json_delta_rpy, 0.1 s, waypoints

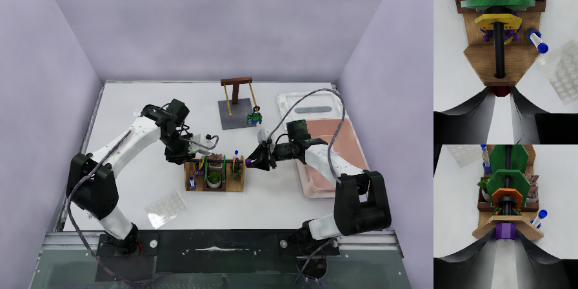R 255 -113 124, 3 94 -33, 100 -3 0, 24. L 264 131 124, -2 -35 -94, -100 3 1, 21. Camera -174 6 948, 52 0 -86, 0 -100 0

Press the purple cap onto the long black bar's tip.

{"right": {"position": {"x": 0.7, "y": 6.7, "z": 0.1}, "rotation": {"roll": -0.2, "pitch": -0.4, "yaw": -0.7}, "grip": 0.00}, "left": {"position": {"x": -1.0, "y": -6.0, "z": 1.0}, "rotation": {"roll": -0.1, "pitch": -0.1, "yaw": -0.2}, "grip": 0.00}}
